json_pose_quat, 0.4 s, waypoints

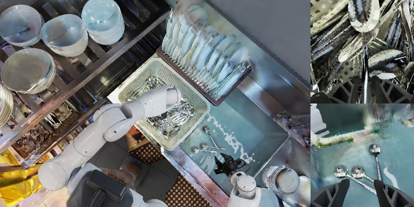R 353 -427 181, 38 45 -81, 77 -64 0, 36. L 448 -16 198, -8 12 -99, 83 56 0, 17. Camera 233 -88 1367, 19 9 -98, 45 -89 0
{"right": {"position": [0.353, -0.427, 0.181], "rotation": [0.133, -0.861, -0.403, -0.280], "gripper": 0.036}, "left": {"position": [0.448, -0.016, 0.198], "rotation": [0.066, -0.469, -0.880, -0.035], "gripper": 0.017}}

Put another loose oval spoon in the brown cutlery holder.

{"right": {"position": [0.353, -0.426, 0.181], "gripper": 0.037}, "left": {"position": [0.448, -0.016, 0.197], "gripper": 0.000}}
